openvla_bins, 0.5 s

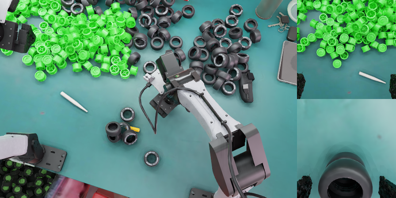R 59 9 934, -14 21 97, 71 -66 25, 75. L -343 -167 716, 12 -17 98, 96 26 -7, 94. Camera 936, 0 -29 -96

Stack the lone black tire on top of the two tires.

120 125 88 140 122 130 206 128 128 128 128 128 128 255
